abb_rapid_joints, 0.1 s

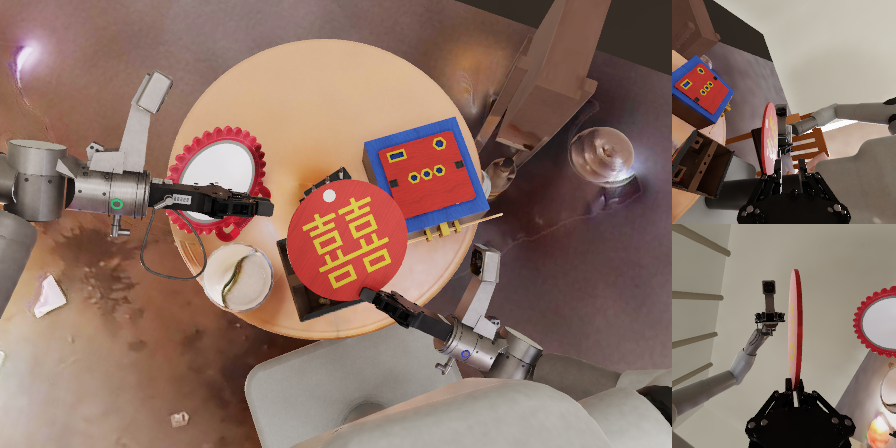R joints -25 37 -43 -90 90 -19 60, 227 -50 315, 63 70 34, 44 4 -90, 5. L joints -71 47 86 -81 -83 53 -65, 362 44 438, -37 -88 -30, -50 -9 86, 22. Camera 141 28 1176, 22 -8 -97, -35 -94 0
T_ROB_R: MoveAbsJ [-25.0,37.1,-43.0,-89.7,90.2,-19.1,60.5], vmax, fine, tool0;
T_ROB_R: g_MoveTo 5.0;
T_ROB_L: MoveAbsJ [-70.8,47.4,86.2,-81.1,-82.9,52.6,-65.3], vmax, fine, tool0;
T_ROB_L: g_MoveTo 21.8;

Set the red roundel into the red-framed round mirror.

T_ROB_R: MoveAbsJ [-24.3,38.0,-43.7,-91.7,88.5,-18.5,59.6], vmax, fine, tool0;
T_ROB_R: g_MoveTo 0.0;
T_ROB_L: MoveAbsJ [-72.1,47.4,88.3,-81.1,-84.3,51.6,-65.0], vmax, fine, tool0;
T_ROB_L: g_MoveTo 22.4;
